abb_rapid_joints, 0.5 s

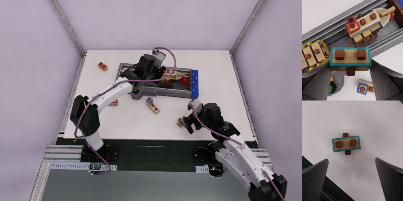R joints 24 35 23 -32 -14 -12, 174 -191 83, 54 51 -66, 68 -74 -1, 86. L joints -40 99 85 -18 -8 1, 400 7 210, 74 -41 -53, -54 -83 -11, 63. Camera -168 6 935, 48 2 -88, 2 -100 -2
T_ROB_R: MoveAbsJ [24.1,35.1,23.5,-31.8,-14.1,-11.8], vmax, fine, tool0;
T_ROB_R: g_MoveTo 86.4;
T_ROB_L: MoveAbsJ [-40.0,98.6,84.7,-18.1,-8.4,1.1], vmax, fine, tool0;
T_ROB_L: g_MoveTo 63.1;

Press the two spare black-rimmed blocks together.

T_ROB_R: MoveAbsJ [27.4,37.1,20.0,-25.3,-15.6,-13.9], vmax, fine, tool0;
T_ROB_R: g_MoveTo 86.6;
T_ROB_L: MoveAbsJ [-40.0,99.1,84.4,-18.4,-8.2,1.2], vmax, fine, tool0;
T_ROB_L: g_MoveTo 21.9;
